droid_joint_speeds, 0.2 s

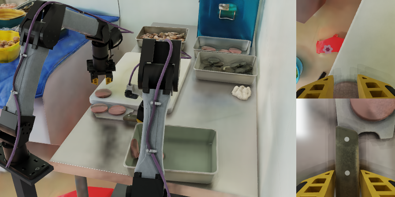R joints 27 133 103 -57 -29 -80, 367 48 23, -18 45 -87, 95 32 -3, 28. L joints 4 121 93 -50 -11 -39, 446 296 53, 19 21 -96, 71 -71 -2, 26. Camera -421 -526 687, 70 49 -52, 57 -82 0

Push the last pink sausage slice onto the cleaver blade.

[0.00, 0.00, 0.00, 0.00, 0.00, 0.00, 1.00, 0.00, 0.02, -0.01, 0.00, -0.01, 0.01, 0.74]
